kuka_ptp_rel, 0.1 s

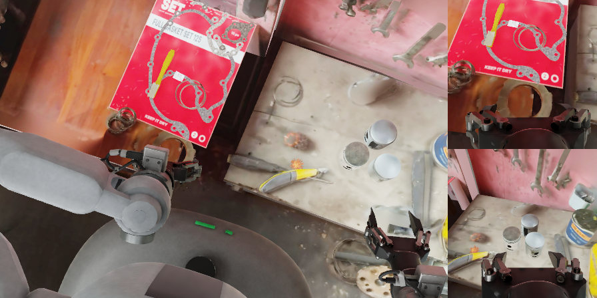R joints -8 -11 -75 135 74 -1 25, 326 -303 201, 67 18 -72, 25 -97 0, 71. L joints 8 -41 75 -127 -108 -15 -78, 304 145 102, 42 7 -90, 15 -99 -1, 96. Camera 167 -20 1273, 16 6 -99, 33 -94 0

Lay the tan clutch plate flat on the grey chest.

R: GRIP(72.1)
L: PTP_REL {A1 0.03, A2 0.00, A3 0.04, A4 0.15, A5 0.00, A6 0.00, A7 0.10}
L: GRIP(96.3)
